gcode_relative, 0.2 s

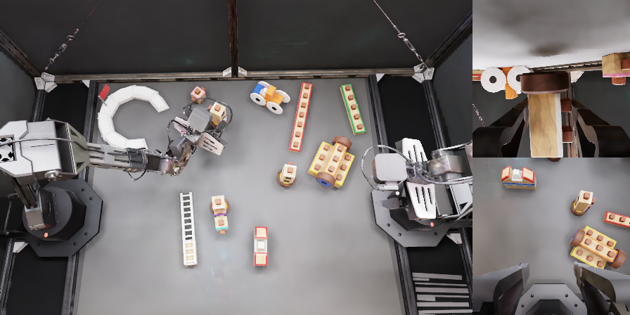R 3 -294 235, 0 43 -90, 100 0 0, 51. L 266 49 61, 79 -51 -33, 56 83 6, 41. Camera -146 0 925, 31 0 -95, -3 -100 -1

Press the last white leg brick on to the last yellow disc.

T1 G91 G1 X0.0 Y0.0 Z0.0 A0.0 B0.0 C0.0 S51.4
T2 G91 G1 X-0.7 Y1.1 Z-6.3 A0.3 B0.5 C0.5 S0.0
